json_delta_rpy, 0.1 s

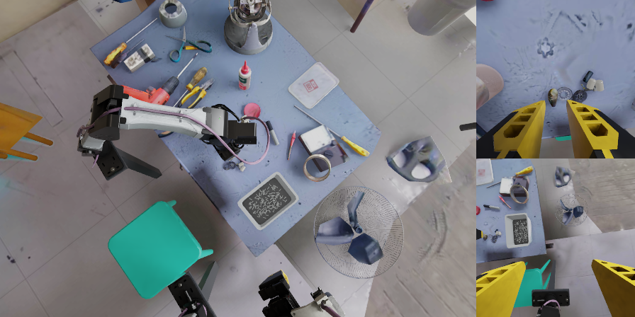R 278 -356 304, 47 0 -88, 0 -100 0, 94. L 363 58 49, 6 -4 -100, 0 -100 4, 30. Camera 279 -132 903, 11 16 -98, 83 -56 0

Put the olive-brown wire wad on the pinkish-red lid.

{"left": {"position": {"x": -0.9, "y": -0.1, "z": -3.8}, "rotation": {"roll": 0.3, "pitch": 0.4, "yaw": -0.1}}}
